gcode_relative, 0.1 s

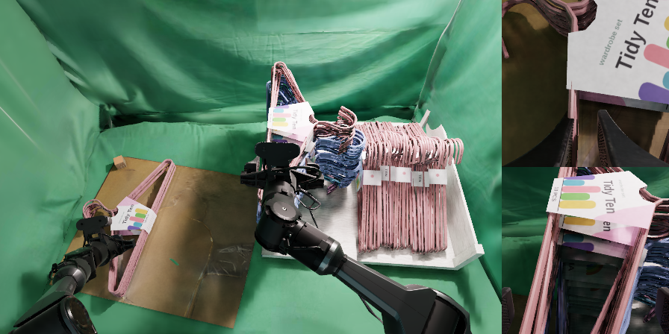R 390 -7 320, 86 -5 -51, -6 -100 0, 100. L 316 464 50, 60 14 -78, 21 -98 -2, 15. Camera 2 3 910, 54 8 -84, 3 -100 -8

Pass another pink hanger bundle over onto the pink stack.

T1 G91 G1 X0.5 Y-0.6 Z-3.7 A0.0 B0.0 C0.0 S99.6
T2 G91 G1 X-0.7 Y0.8 Z-1.9 A0.0 B0.0 C0.0 S0.0
